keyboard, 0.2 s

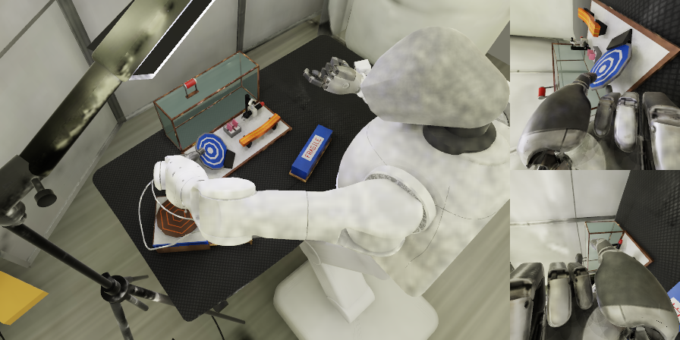R 184 809 867, -69 11 71, 61 62 49, 33, tips -42 -76 200, -38 -115 199, -18 -77 99, 1 -78 93, 19 -85 82. L -185 957 636, 63 47 62, -65 75 9, 32, tips -48 78 197, -46 117 198, -21 74 101, -1 77 95, 18 83 84. Camera 1043, 0 86 52, 100 0 0

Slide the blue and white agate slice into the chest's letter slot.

R> z2 L> d3 f1 w2 z2
